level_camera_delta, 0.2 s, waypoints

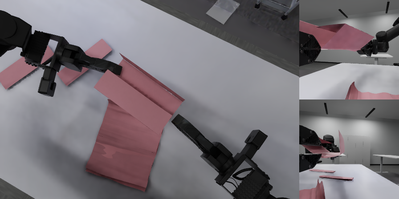R 77 574 43, -72 2 69, 2 100 -1, 17. L -93 579 187, 96 0 -27, 0 100 0, 1. Camera 748, 0 98 17, 100 0 0

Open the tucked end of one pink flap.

R485506513500500501501 L500500500500500500499
